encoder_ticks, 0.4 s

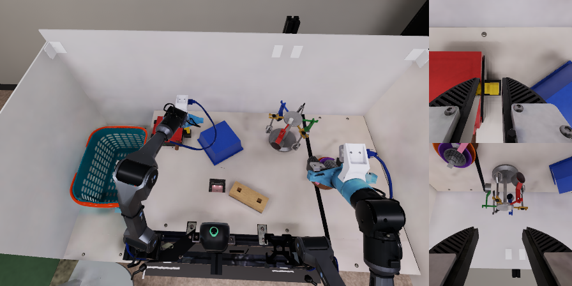R joints 3 41 -67 -4 70 3, 208 -286 483, 77 -2 -63, 1 100 -2, 63. L joints -16 111 -88 12 42 -23, 493 186 259, 53 0 -85, 0 -100 0, 27. Camera -89 29 1077, 50 3 -86, 4 -100 -1
2080,2518,1283,2007,2844,2086,63,1861,3307,1044,2190,2527,1789,27

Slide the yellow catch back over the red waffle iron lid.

2080,2518,1283,2007,2844,2086,64,1858,3312,1058,2196,2510,1782,26
